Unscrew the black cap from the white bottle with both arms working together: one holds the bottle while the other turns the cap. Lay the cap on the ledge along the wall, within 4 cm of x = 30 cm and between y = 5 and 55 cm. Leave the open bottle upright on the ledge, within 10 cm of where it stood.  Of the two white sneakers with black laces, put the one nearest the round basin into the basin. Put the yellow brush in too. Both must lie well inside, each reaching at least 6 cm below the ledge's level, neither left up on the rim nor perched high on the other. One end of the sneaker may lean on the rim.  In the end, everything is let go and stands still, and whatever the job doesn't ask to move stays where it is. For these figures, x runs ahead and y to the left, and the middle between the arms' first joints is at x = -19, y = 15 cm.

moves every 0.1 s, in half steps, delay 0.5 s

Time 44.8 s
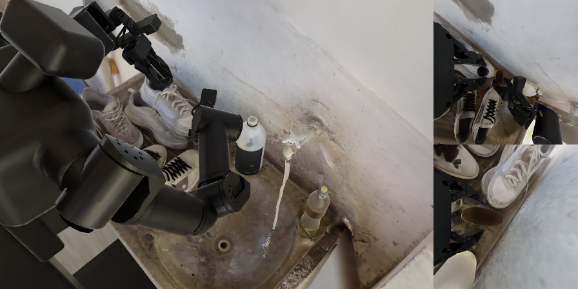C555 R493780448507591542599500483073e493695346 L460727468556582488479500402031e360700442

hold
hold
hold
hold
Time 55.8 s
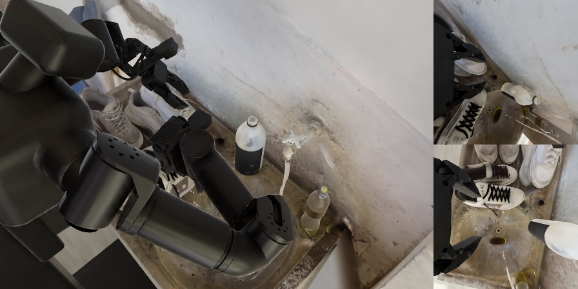C555 R477748388508600503581495441104e517675314 L475738459562579499497500400055e366703438

R470496520e505484545
R479496515499500503500
R481496512
R488498511
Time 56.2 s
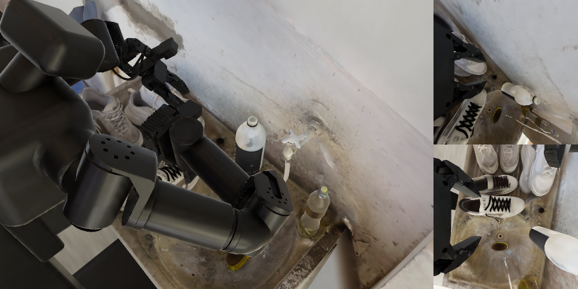C555 R468745394504600501579498439104e519673326 L475738459562579499497500400055e366703438

R488498508e509472531
R489498505e513462534
R496496506499498498500
R492496506
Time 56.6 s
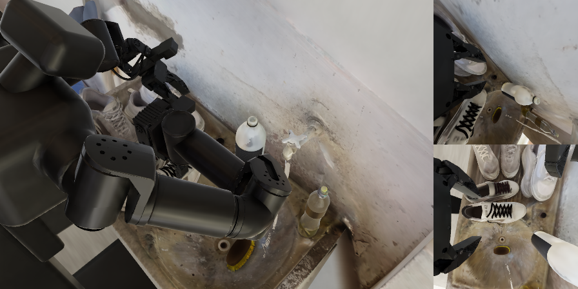C555 R462744397502600501579499439104e519671333 L475738459562579499497500400055e366703438

R490498507499500503500
R493498504e508466525 Le497496508
Re511464521 Le497496508
R507498501 L500498504
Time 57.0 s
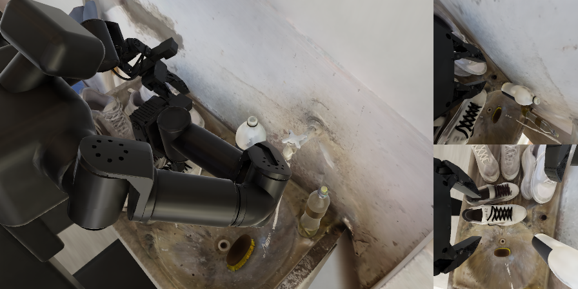C555 R460744398501600500579499439104e520667337 L475738459562579499497500400055e365703438

hold
hold
hold
hold
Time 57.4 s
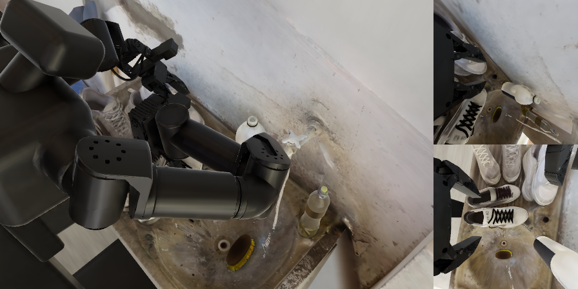C555 R459744399500600500579500439104e521665340 L475738459562579498497500400055e365703438

hold
hold
hold
R497528504
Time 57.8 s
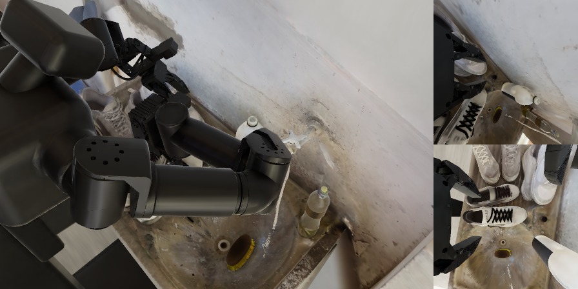C555 R459744399500600500579500439104e521663341 L475738459562579498497500400055e365703439

R496558506500502500500
R499576498
R500572496e489512514
R500562496e491506518
R505536497
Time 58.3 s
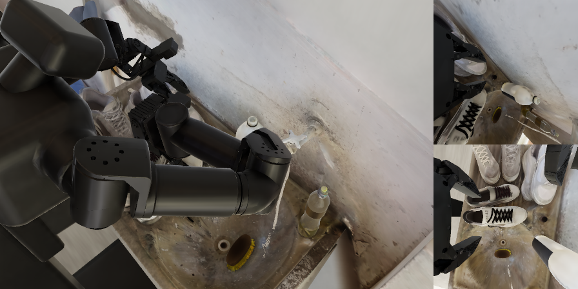C555 R459744400500600500579500439104e521664341 L475738459562579498497500400055e365703439

R506530499
R503532501
R501534497
R500526496
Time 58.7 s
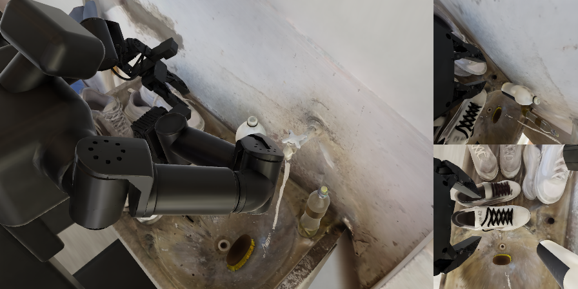C555 R458759400499600500579501438104e519667343 L475738459562579498497500400055e365703439

R501522497e497500511
R501518497e497498511
R504516500
R503516501
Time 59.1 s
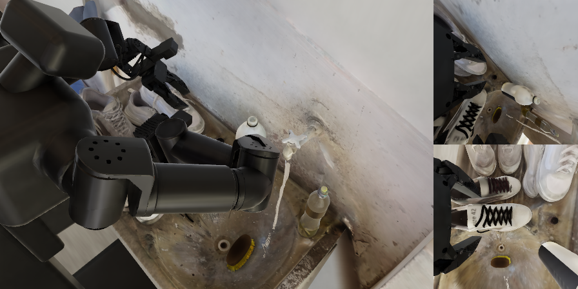C555 R459765401500600500579500438104e517668345 L475738459562579499497500400055e365703439

R503518501
R501514497
R501508497
hold
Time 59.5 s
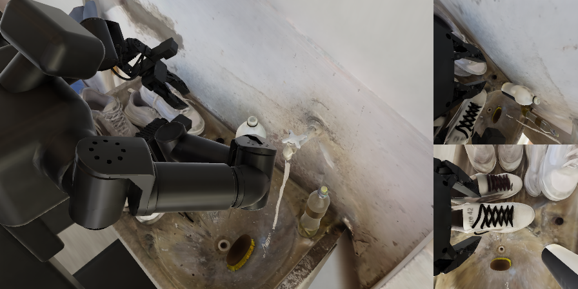C555 R458768400500600500579500438104e517669346 L475738459562579499497500400055e365703439

hold
hold
R502502499500500500460
R500500500500500500460
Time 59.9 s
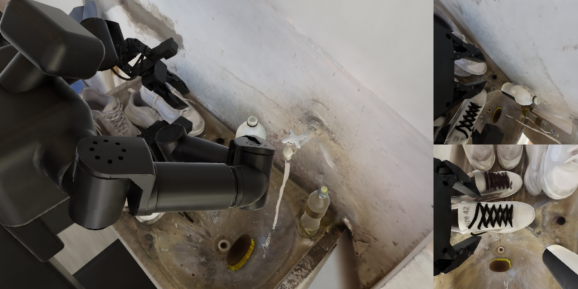C555 R458770400500600500579500438104e516670346 L475738459562579499497500400055e365703439

R502500499500500500460
R498498501500500500460
R499500503500500500460
R499500503500500500460
R504460498
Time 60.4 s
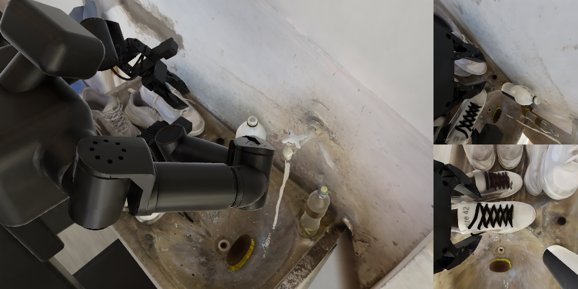C555 R459771400500600500579500438087e516670346 L475738459562579499497500400055e365703439

R508420494
R508436503
R505474511
R502496504
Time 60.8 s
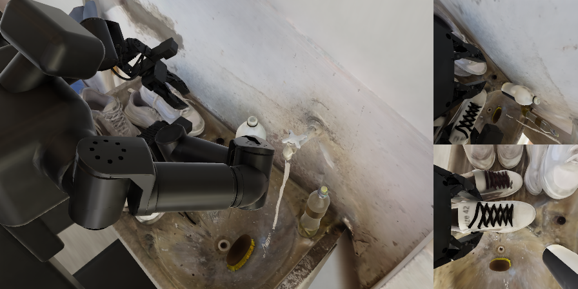C555 R459770400500600499579499438087e516669346 L475738459562579499497500400055e365703439

R501496502
R501496502
R502496504
R502498504
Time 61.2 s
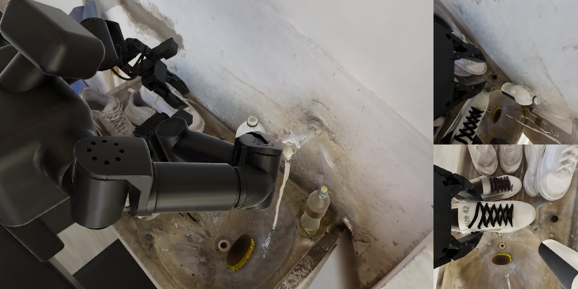C555 R459761399500600499579499438087e519666344 L475738459562579499497500400055e365703439

hold
hold
hold
R523502484503500501490
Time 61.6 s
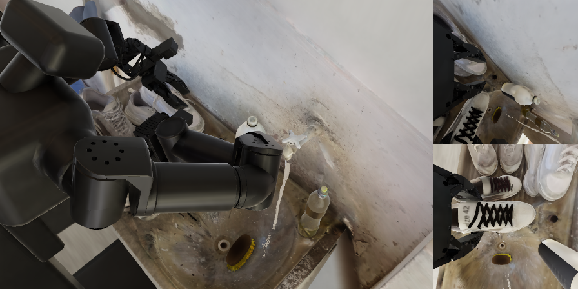C555 R460761399500600499579499438087e519665344 L475738459562579499497500400055e365703439

R544502468504500503490
R560504456502502504490
R561504457502500504490
R560504460502500504490
R559504461
R559506458504500503490e506484425
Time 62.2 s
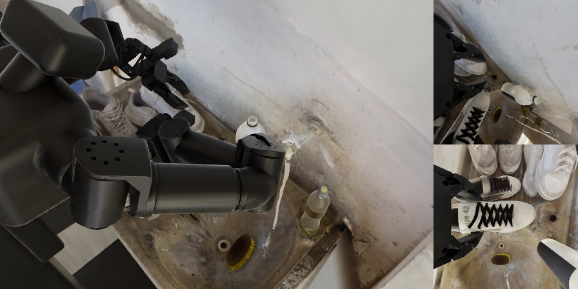C555 R464761396499600501579501438087e521663339 L475738459562579499497500400055e365703439

R560506456e503484422
R541504470501504502490
R536514475502502504490
R545524470505500504490
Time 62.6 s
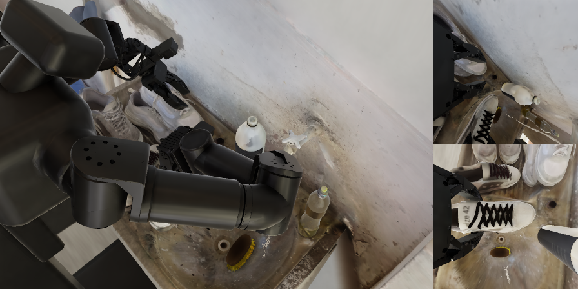C555 R476762388496600503579505439087e525658326 L475738459562579499497500400055e365703439

R554530461501502502490
R542542467502500504490
R532556475
R528558472499502503490
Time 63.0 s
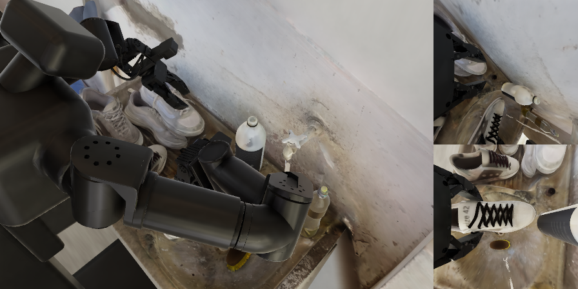C555 R484763382493600505579509439087e526655314 L475738459562579499497500400055e365703439

R516562478
R511566486499500503490
R504564487e489538505
R503544487e490530498
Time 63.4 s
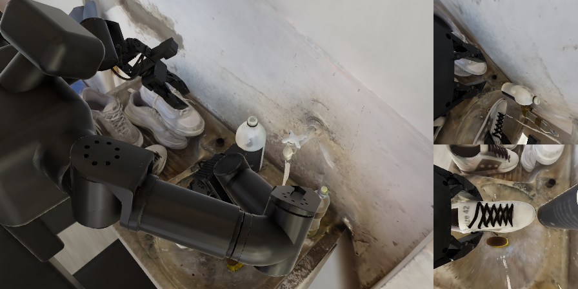C555 R494771377492599508579512439087e525655310 L475738459562579499497500400055e365703439

R496536493
R495534498
R496532497
R497528495
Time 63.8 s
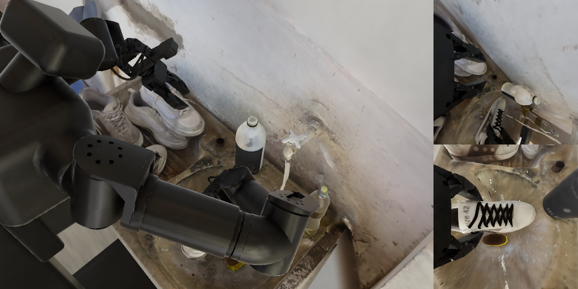C555 R498783374491599508579512439087e524659311 L475738459562579499497500400055e365703439

R497524495501500502490
R498520496
R497518495
R496518497
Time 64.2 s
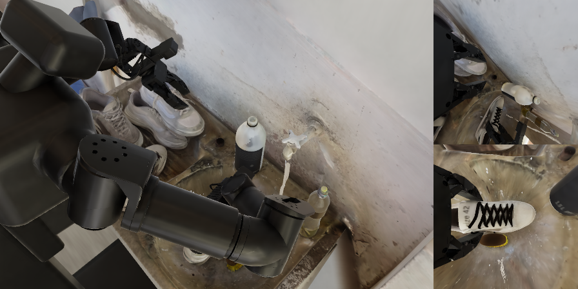C555 R498789373490599508578513439087e523663312 L475738459562579499497500400055e365703439

R496518497
R496514497
R496508497
R496504497
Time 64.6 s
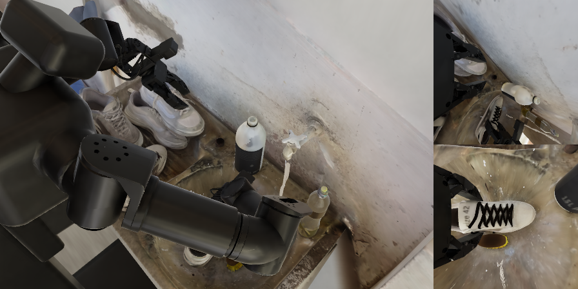C555 R498793373489599509578514439087e522665313 L475738459562579499497500400055e365703439

R496502497
R496502497
R496502497
hold
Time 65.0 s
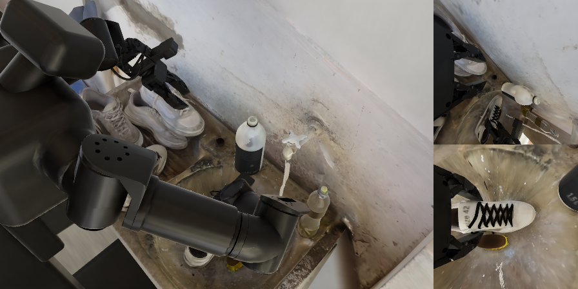C555 R498795373489599509578514439087e522667314 L475738459562579499497500400055e365703439

hold
R498500501500500500517
R500500500500500500517
R500500500500500500515
R500500500500500500509
hold
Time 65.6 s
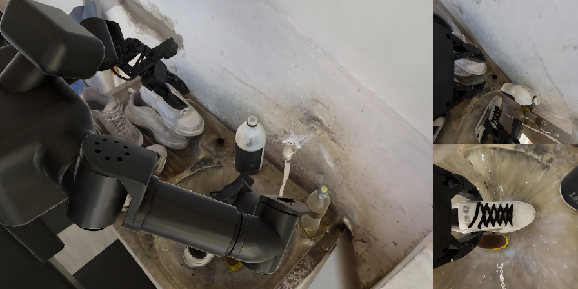C555 R498796373489599508578514439087e522667314 L475738459562579499497500400055e365703439

hold
hold
hold
R504478498
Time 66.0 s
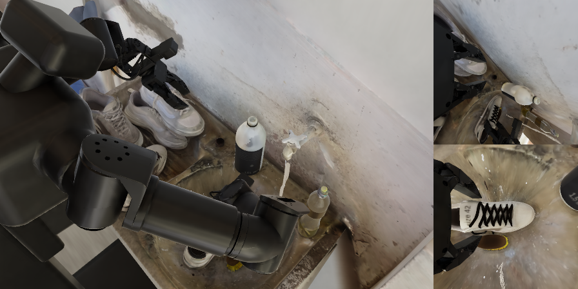C555 R497796373489599509578514439103e522667314 L475738459562579499497500400055e365703439

R504456495
R512434496
R512422496
R516410496
R516404496
R517402498
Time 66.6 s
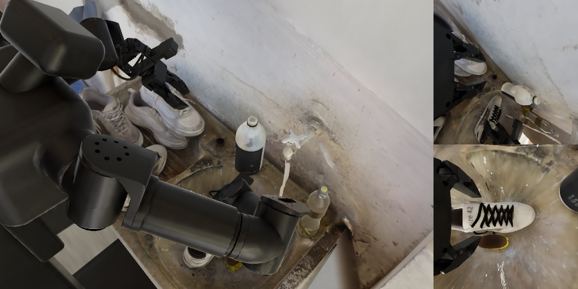C555 R497792372489599508578514439103e522664312 L475738459562579499497500400055e365703439

R517400498e493466447
R513440500e492484466
R506482504
R495500496
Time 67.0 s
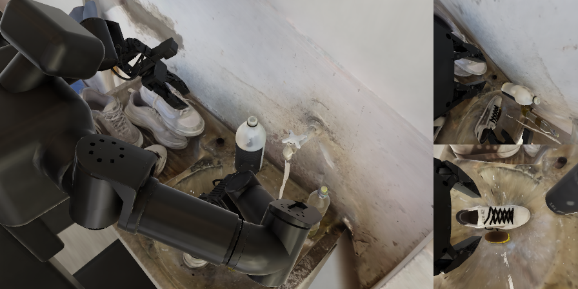C555 R499775370489599508578514439103e523656304 L475738459562579499497500400055e365703439

hold
hold
hold
hold
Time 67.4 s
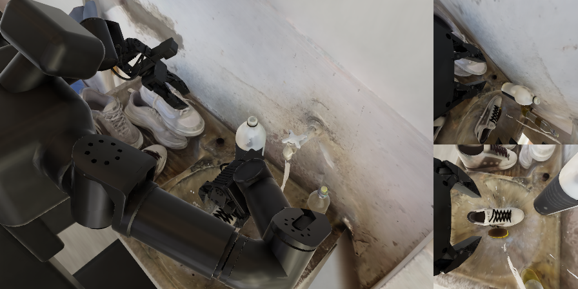C555 R502762370490599509578514439103e523651297 L475738459562579499497500400055e365703439

hold
hold
hold
hold
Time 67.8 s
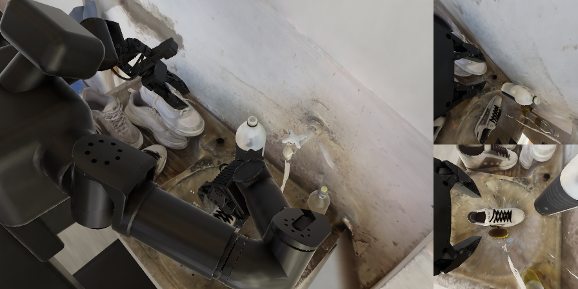C555 R501762370489599509578514439103e523651297 L475738459562579499497500400055e365703439

hold
hold
hold
hold
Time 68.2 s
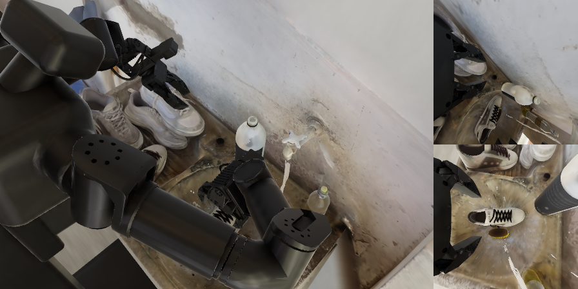C555 R501762370489599509578514439103e523651297 L475738459562579499497500400055e365703439

hold
hold
hold
hold
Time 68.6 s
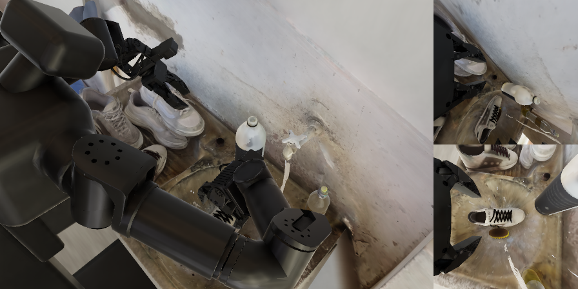C555 R501762370489599509578514439103e523651297 L475738459562579499497500400055e365703439

done
